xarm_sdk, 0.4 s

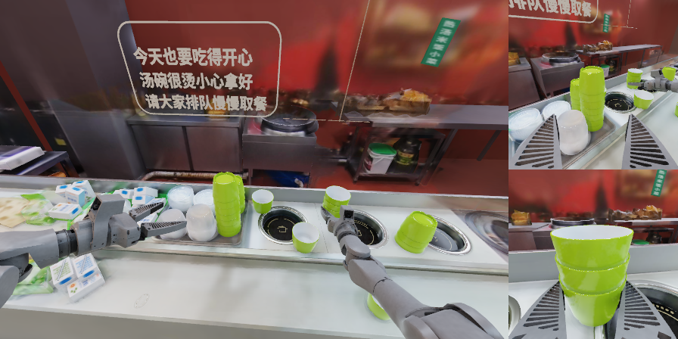R 767 -359 54, 94 -17 -31, -17 -98 0, 102. L 528 279 266, 71 -59 -38, -64 -77 0, 119. Base. Camera 59 23 734, 84 -1 -54, -1 -100 0
right.set_servo_cartesian([767.4, -359.1, 53.7, 180.0, -72.1, -10.0])
right.set_gripper_position(721)
left.set_servo_cartesian([527.5, 278.7, 266.4, 179.9, -67.6, -39.8])
left.set_gripper_position(842)
base.move(0.0, 0.0, 0.0)

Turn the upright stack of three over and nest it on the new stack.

right.set_servo_cartesian([769.9, -355.6, 65.1, 179.2, -72.4, -9.1])
right.set_gripper_position(602)
left.set_servo_cartesian([527.6, 279.0, 266.2, 179.9, -67.6, -39.7])
left.set_gripper_position(847)
